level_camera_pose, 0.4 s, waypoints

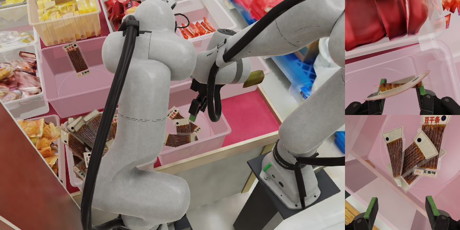R 97 940 669, -23 94 -24, 53 33 78, 76. L -39 909 1068, 9 93 36, 98 -14 11, 50. Camera 1113, 0 82 58, 100 0 0
R524735417477594476553533578076 L490727517509593536598486511050

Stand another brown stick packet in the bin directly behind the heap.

R524736416477595478551531580076 L490727517509593536598486511012
